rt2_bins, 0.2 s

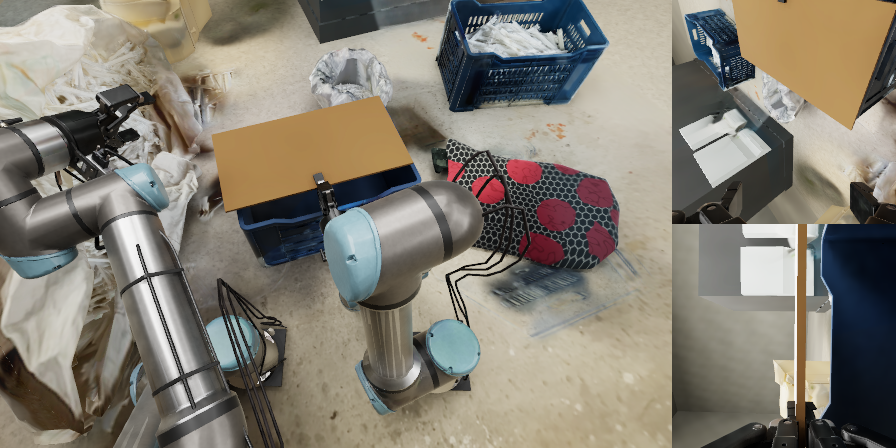R 372 58 298, 94 35 3, 3 0 -100, 7. L 339 367 541, 81 -34 -48, -20 61 -77, 88. Camera -159 -7 1038, 48 2 -88, 2 -100 -2

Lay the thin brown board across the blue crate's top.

0 134 121 124 124 142 128 254 128 128 128 128 128 128 1
